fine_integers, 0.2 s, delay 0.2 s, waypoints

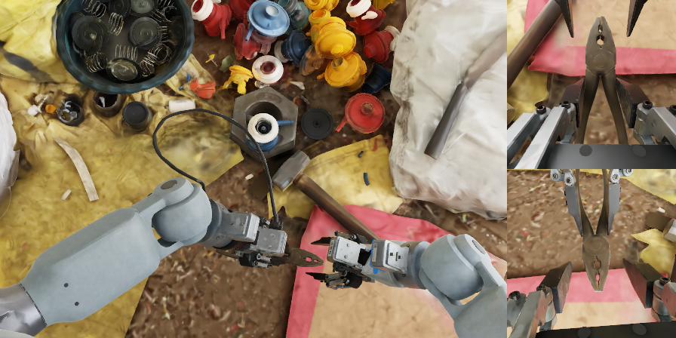R 266 -36 117, -2 66 -75, 100 3 0, 56. L 264 21 102, 2 -59 -81, -100 -4 0, 33. Camera 115 43 1222, 26 6 -96, 23 -97 0
26602,-3557,11667,-17752,-18282,-6617,5587,26408,2079,10201,19008,-18333,6180,3332

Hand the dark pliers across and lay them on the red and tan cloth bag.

26586,-2324,10435,-17762,-18273,-6588,5495,26301,1922,10169,18997,-18316,6155,0
